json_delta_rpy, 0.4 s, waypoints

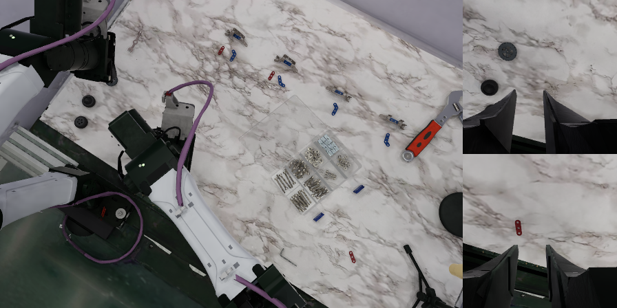R 171 155 78, 30 16 -94, 37 -93 -4, 30. L 269 399 123, 44 18 -88, 34 -94 -3, 29. Camera 149 -12 770, 15 10 -98, 52 -85 -1

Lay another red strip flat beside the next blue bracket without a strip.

{"right": {"position": {"x": -9.9, "y": 16.1, "z": -10.2}, "rotation": {"roll": -2.4, "pitch": -0.9, "yaw": -0.5}, "grip": 0.35}, "left": {"position": {"x": -6.5, "y": -4.4, "z": -1.2}, "rotation": {"roll": -2.0, "pitch": 0.8, "yaw": -1.2}, "grip": 0.34}}
